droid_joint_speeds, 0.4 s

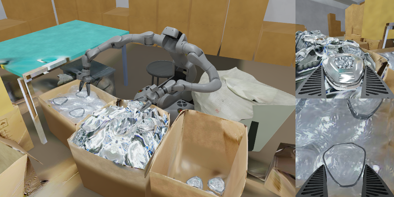R joints 34 -63 -111 -44 69 -44 38, 561 -603 379, 29 3 -96, 12 -99 0, 113. L joints 62 57 30 -142 -47 15 41, 525 89 542, 93 -27 -24, -28 -96 0, 118. Camera 1476 1079 1552, -61 -56 -56, -68 73 0

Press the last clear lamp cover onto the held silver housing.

[0.33, -0.17, -0.05, -0.32, -0.10, -0.25, -0.02, 0.18, -0.02, 0.04, -0.09, -0.13, -0.13, 0.10, 0.07, 0.36]
